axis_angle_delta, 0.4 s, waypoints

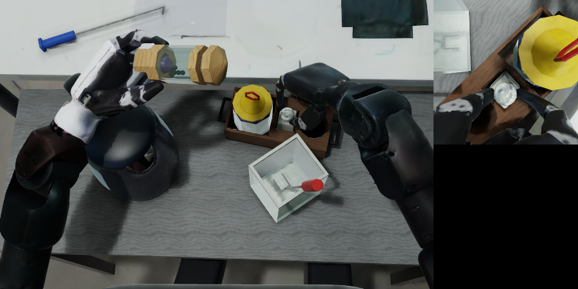R 489 -40 -17, -18 27 -95, 82 57 0, 22, tips 0 100 167, -3 145 180, -10 98 117, -31 99 119, -48 100 120. L 431 127 281, -20 -90 40, 96 -11 24, 41, tips -8 106 159, -6 171 167, 8 110 110, 33 113 109, 41 115 111. Camera 148 -3 849, 31 9 -95, 5 -100 -8

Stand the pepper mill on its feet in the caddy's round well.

right position: 0.0 0.0 0.0; rotation: 0.10 0.76 -0.65 0.4; gripper: 3.3; thumb: 0.0 0.0 0.0; index: 0.0 0.3 0.0
left position: 0.0 0.0 0.0; rotation: 0.65 -0.76 -0.02 0.5; gripper: 0.0; thumb: 0.0 0.0 0.0; index: 0.0 0.0 0.0; middle: 0.0 0.0 0.0
